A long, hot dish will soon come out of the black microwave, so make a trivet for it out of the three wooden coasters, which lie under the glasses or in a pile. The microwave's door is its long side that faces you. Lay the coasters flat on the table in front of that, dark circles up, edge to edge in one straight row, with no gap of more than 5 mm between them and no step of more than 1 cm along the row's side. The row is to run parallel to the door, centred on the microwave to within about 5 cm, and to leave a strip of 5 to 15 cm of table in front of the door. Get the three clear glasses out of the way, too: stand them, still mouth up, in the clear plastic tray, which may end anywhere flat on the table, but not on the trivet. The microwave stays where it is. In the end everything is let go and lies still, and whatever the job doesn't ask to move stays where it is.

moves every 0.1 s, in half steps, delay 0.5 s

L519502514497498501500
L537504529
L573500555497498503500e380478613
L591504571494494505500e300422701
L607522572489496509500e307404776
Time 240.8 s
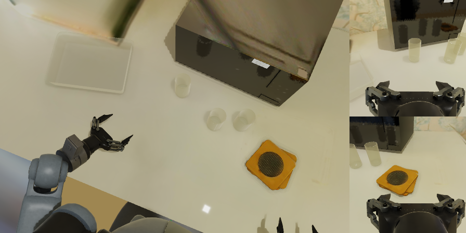C574 R598747235516562577598500480103e528695106 L455742313556557560572502431104e398711180

L619532576486494512500e379430812
L617534586485492514500e454458815
L611530592487492515500e518480787
L579518580494494513500e544494699
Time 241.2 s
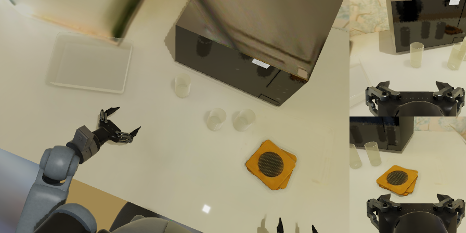C574 R598747235516562577598500480103e528695106 L463741322554557562575501434104e390711194

L556504562498496508500e545502621
L529500528
L506498513
hold
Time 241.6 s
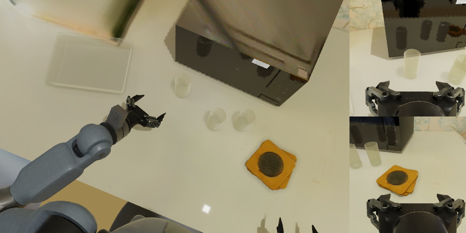C574 R598747235516562577598500480103e528695106 L485744335550564559577498437104e371703238

hold
hold
hold
L510514514
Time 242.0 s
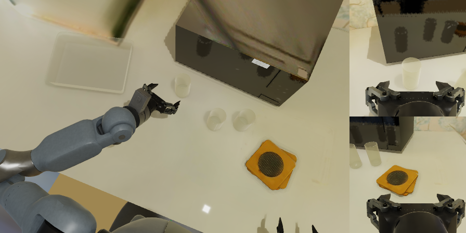C574 R598747235516562577598500480103e528695106 L494746344546567558579499439104e377702263

L521526526
L539548550500498500494e544522541
L551564569500498500494e558526556
L548562568501500503493
L537554556
L525536540
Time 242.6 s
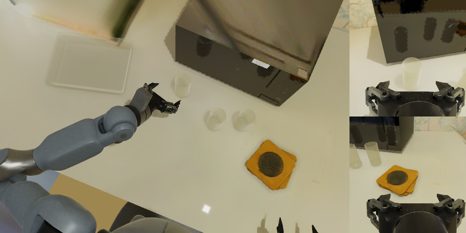C574 R598747235516562577598500480103e528695106 L496747346546567558579500438104e379704265

L517524526e514484534
L508510513501498498460e502478528
L497502510500498500460
L500502500500500500463
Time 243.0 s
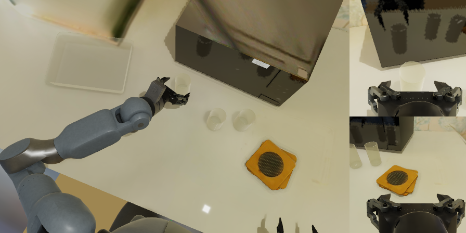C574 R598747235516562577598500480103e528695106 L505758357545567559579501438098e389709273

L502500501500500500483
L500500500500500500489
L500500500500500500489
L500500500500500500489
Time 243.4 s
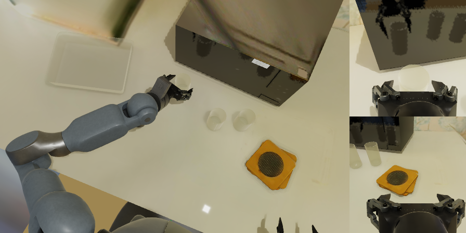C574 R598747235516562577598500480103e528695106 L508762362545567559579500439088e392708278

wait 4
L500478500
L500456500
L491410508
L483376514503496499490e476444530
L443392532505486497490e456428520
L412428539505482497490
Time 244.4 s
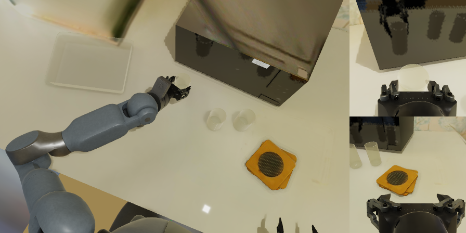C574 R598747235516562577598500480103e528695106 L508763362545568558579500439062e392707278

L384474543502478501490
L381488544502478501490
L377496543500478500490e444420478
L377496545500476500490e450418480
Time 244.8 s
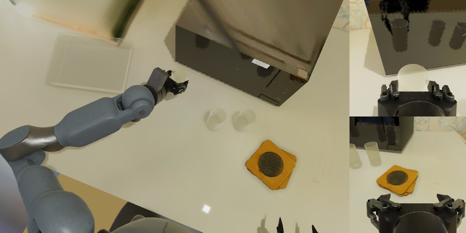C574 R598747235516562577598500480103e528695106 L504747363543568559581500442062e388701280

L373496548501476503490
L377500545502476501490
L373496548502474501490
L374498546500476500490
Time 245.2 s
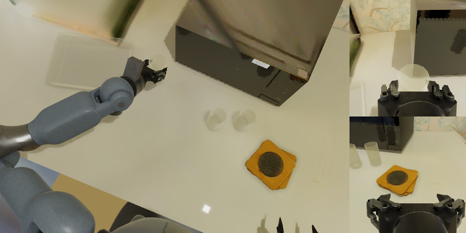C574 R598747235516562577598500480103e528695106 L484741371535568565588500453062e378689278

L375496548502476501490
L370496551501476503490
L373496548500476500490
L371494549502474501490
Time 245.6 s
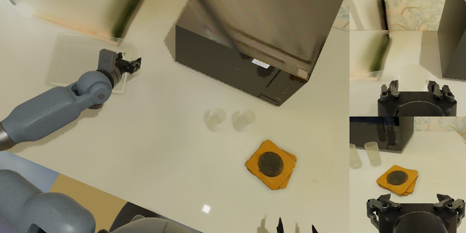C574 R598747235516562577598500480103e528695106 L459741379523567570595500468062e369674274

L371496549502476501490
L372500545502476501490
L369508549501474503490
L374520546501476503490
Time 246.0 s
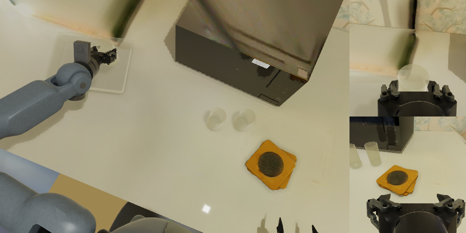C574 R598747235516562577598500480103e528695106 L431742389510568573599500487062e365661271

L412558533500484500490
L442586524502490501490
L479586508e512592495
L489556503e509570490
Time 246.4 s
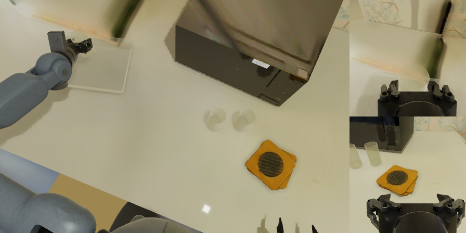C574 R598747235516562577598500480103e528695106 L409741397499568574600500502062e365655270

L494524506
L496520505
L499508504
hold
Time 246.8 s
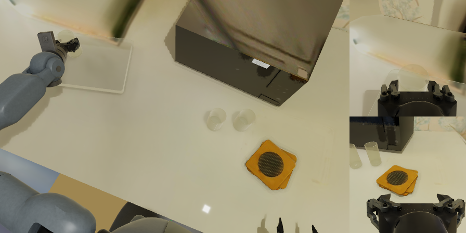C574 R598747235516562577598500480103e528695106 L391755404489568573599501513062e366667271

hold
hold
L500500500500500500529
L500500500500500500529
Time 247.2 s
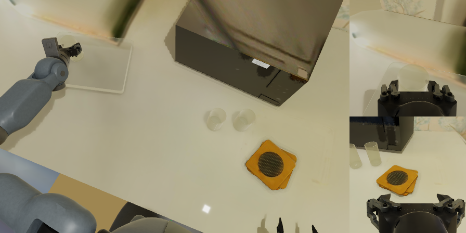C574 R598747235516562577598500480103e528695106 L390762404489567573599501515062e368676270

L500500500500500500523
L500500500500500500507
hold
hold
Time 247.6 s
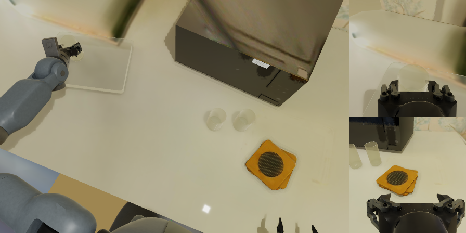C574 R598747235516562577598500480103e528695106 L390762404489567573599501515064e368676270

hold
L502484486
L503466470
L513434445500502500510
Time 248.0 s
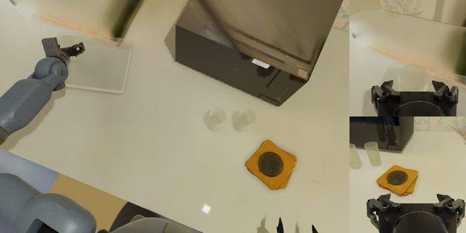C574 R598747235516562577598500480103e528695106 L390762404489567573599501515090e367675270

L525420422500502500510
L559432414499512502511
L586466401495522503506
L606498404494526500500e527416502
L619498423498530499500
L623510424498530499500
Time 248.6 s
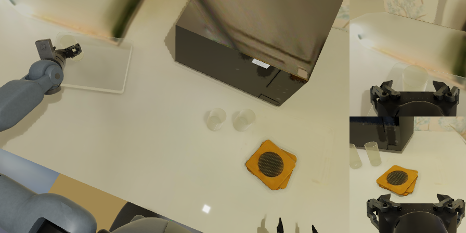C574 R598747235516562577598500480103e528695106 L389752397488566574599499517095e365657270

L619510424497528501500
L620508427498530499500
L623502430498530499500
L619504429498528499500
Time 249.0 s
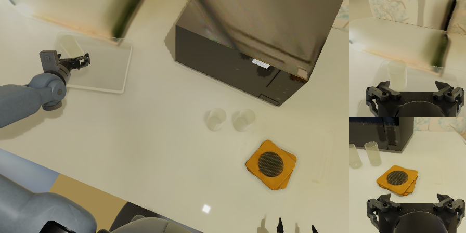C574 R598747235516562577598500480103e528695106 L406743381498566575600500502103e371628273

L622504428499530497500
L618508426496530499500
L617504428498528499500
L619502431499528497500e475584494
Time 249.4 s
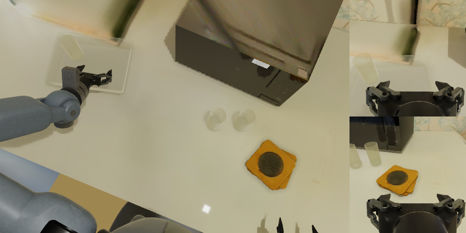C574 R598747235516562577598500480103e528695106 L429744368513567573598501482103e372626274

L618504426499528497500e464626476
L616500432499528497500
L617500430499528497500
L615494436499524496500e515692454
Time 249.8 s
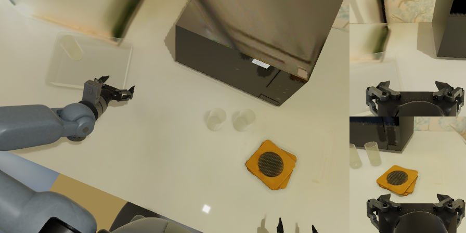C574 R598747235516562577598500480103e528695106 L453745354528567569592501462103e371633275

L623490438501526496500
L621490438501528498500
L619494435501528498500e556586528
L616492438503528499500e561570538
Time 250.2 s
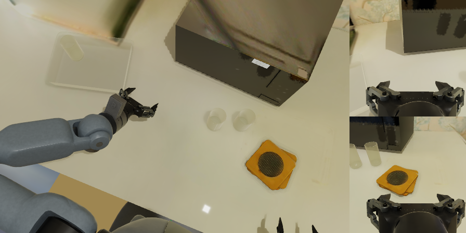C574 R598747235516562577598500480103e528695106 L476746340541568561582501443103e365661269

L612496437501528498500
L589496451501522498500
L566498464500516500500e539504550
L531498487502508501500e518492535
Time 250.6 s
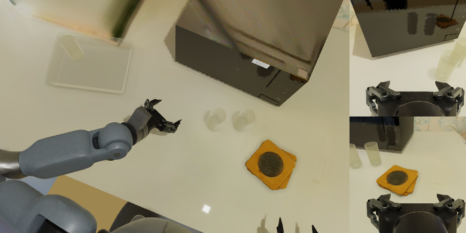C574 R598747235516562577598500480103e528695106 L497747328551568552571500430103e370691264

L511498499
hold
hold
hold
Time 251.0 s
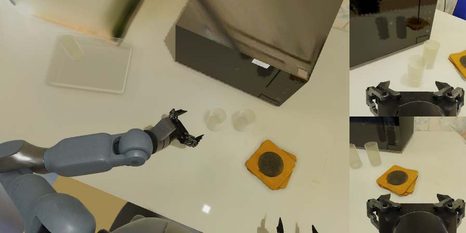C574 R598747235516562577598500480103e528695106 L520746315561567541556500417103e383703272

hold
L514512509
L528526517
L554548534498500499495e554526534
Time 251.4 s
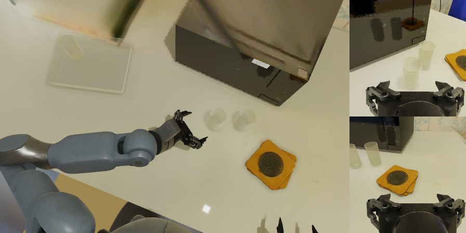C574 R598747235516562577598500480103e528695106 L522746314562567540554500416103e386703276

L573566548497500501495e572528544
L568560551501500503494
L554552540
L535536528
L525526521e524484535
L513510512500498500460e511476531
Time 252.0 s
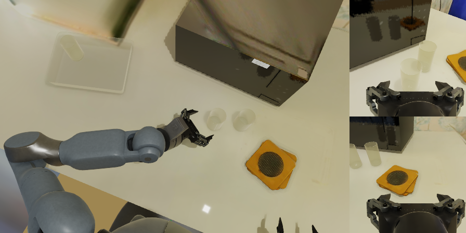C574 R598747235516562577598500480103e528695106 L531753318563567540554500416101e392707279

L501502509502498501460
L500500500500500500463
L498500499500500500482
L498500499500500500489
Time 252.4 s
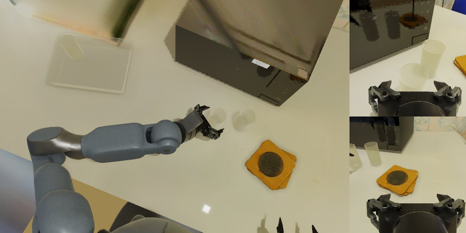C574 R598747235516562577598500480103e528695106 L541762324562567540554500416097e403711284

L500500500500500500489
L500500500500500500489
hold
hold
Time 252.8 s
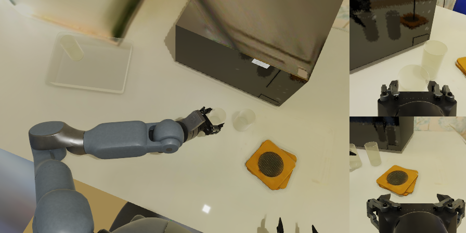C574 R598747235516562577598500480103e528695106 L542763326562567540554500416062e404709287

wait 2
L500478500
L500458500
L496412507e493464527
L487380515501496498490e489450534
L453394535505488497490
L423426545503482497490
L394468554501476498490
L394482556503474499490e423432479
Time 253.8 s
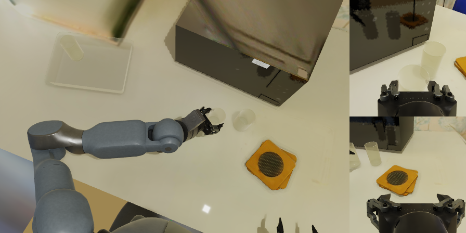C574 R598747235516562577598500480103e528695106 L540758325561569539554500416062e403707288

L390496555500474500490e428428477
L391494558503476499490
L391494558503476499490
L390498555500476500490
